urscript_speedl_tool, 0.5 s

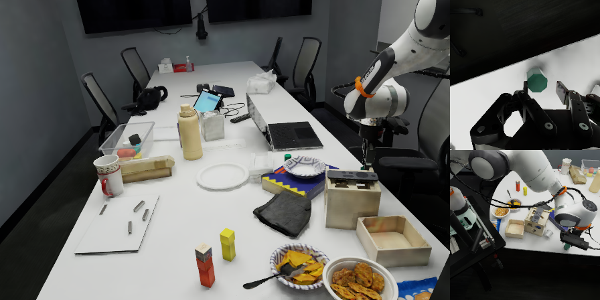R 481 566 1002, 0 100 -1, -30 -1 -95, 53. Camera 625, -4 42 91, 100 8 0

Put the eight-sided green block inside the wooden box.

speedl(in_tool([0.000, 0.001, 0.026, 0.00, 0.00, 0.00]), a=5)
rq_move(101)
